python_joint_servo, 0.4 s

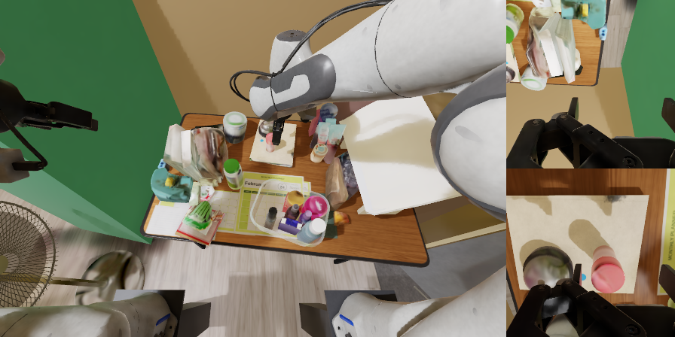R joints 20 21 2 -115 -1 137 -58, 562 -85 124, 1 0 -100, -98 19 -1, 82. L joints 1 -63 7 -160 2 126 6, 351 349 409, 50 -1 -87, 4 100 1, 87. Camera 75 -3 708, 51 1 -86, 0 -100 -1
right.servo_j([0.348, 0.360, 0.027, -2.014, -0.018, 2.396, -1.018])
right.gripper.move(0.082)
left.servo_j([0.025, -1.108, 0.119, -2.786, 0.038, 2.201, 0.110])
left.gripper.move(0.087)

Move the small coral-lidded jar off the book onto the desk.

right.servo_j([0.369, 0.461, 0.025, -1.930, -0.022, 2.403, -0.979])
right.gripper.move(0.075)
